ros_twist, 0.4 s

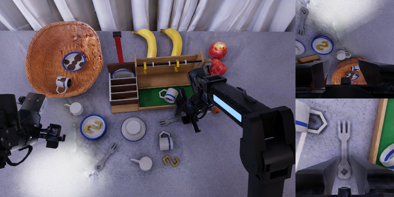R 408 -130 21, -6 34 -94, 99 17 0, 22. L 341 289 200, 35 -2 -94, 22 97 7, 62. Camera 156 18 804, 40 -5 -92, -9 -100 1

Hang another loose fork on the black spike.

right_twist: {linear: {x: -0.002, y: 0.002, z: -0.007}, angular: {x: 0.01, y: 0.01, z: 0.00}}
right_gripper: {position: 0.023}
left_twist: {linear: {x: 0.000, y: 0.000, z: 0.000}, angular: {x: 0.00, y: 0.00, z: 0.00}}
left_gripper: {position: 0.062}
